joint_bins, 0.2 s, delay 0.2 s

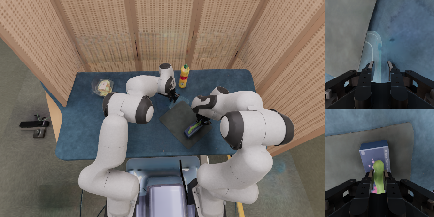R joints -20 9 20 -147 16 147 -3, 411 -226 62, -13 21 -97, -84 -54 0, 16. L joints -12 46 -13 -93 -5 136 149, 610 -54 24, -12 -20 -97, 51 83 -23, 24. Camera -102 42 1176, 48 -2 -87, 0 -100 2

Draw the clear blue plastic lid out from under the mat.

128 128 128 128 128 128 128 0 128 128 128 128 128 128 128 71
